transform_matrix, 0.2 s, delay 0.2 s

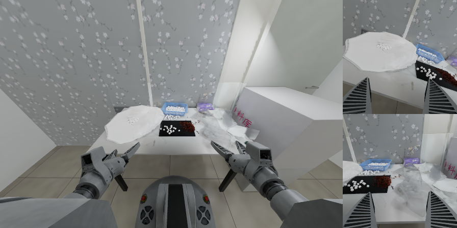R 220 -250 178, 94 2 -33, 2 -100 -2, 119. L 206 258 154, 92 -1 -39, 11 -95 30, 119. Base. Camera -117 23 576, 84 1 -54, 0 -100 0
right matrix: 0.333 0.019 0.943 0.220 -0.009 -1.000 0.023 -0.250 0.943 -0.016 -0.333 0.178; gripper: 0.119
left matrix: 0.373 0.113 0.921 0.206 0.318 -0.948 -0.013 0.258 0.872 0.298 -0.390 0.154; gripper: 0.119
base: 0.000 0.000 0.000

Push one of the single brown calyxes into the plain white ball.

left matrix: 0.373 0.113 0.921 0.206 0.318 -0.948 -0.013 0.258 0.872 0.297 -0.389 0.154
base: 0.020 0.002 0.000
